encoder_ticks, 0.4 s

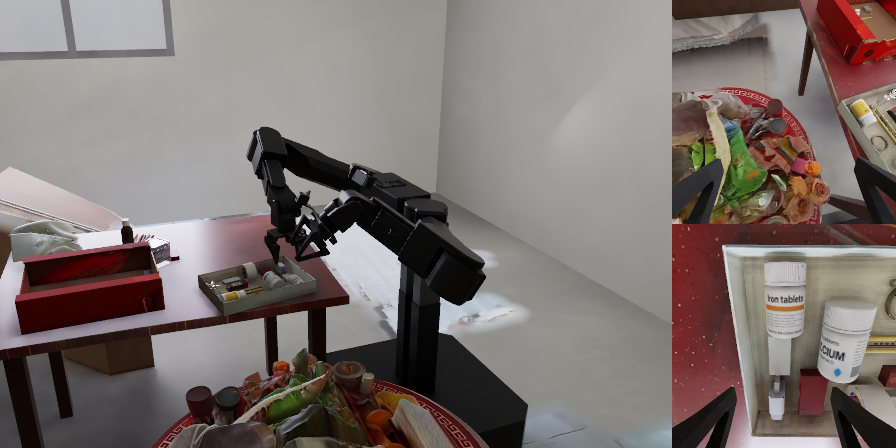R joints -112 20 111 -110 -101 17 71, 446 -27 94, 0 -1 -100, 98 19 0, 72. L joints 94 -72 -66 132 85 50 -69, 511 291 256, 78 -14 -61, -17 -98 0, 99. Torso joints 204. Base. Camera 901 1557 803, -34 -88 -34, -93 36 0
769,2276,3310,799,901,2237,2857,72,3117,1233,1302,3554,3020,2619,1259,99,204,0,0,2048

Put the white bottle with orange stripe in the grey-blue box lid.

717,2358,3335,793,889,2326,2859,90,3117,1233,1302,3554,3020,2619,1259,99,204,0,0,2048
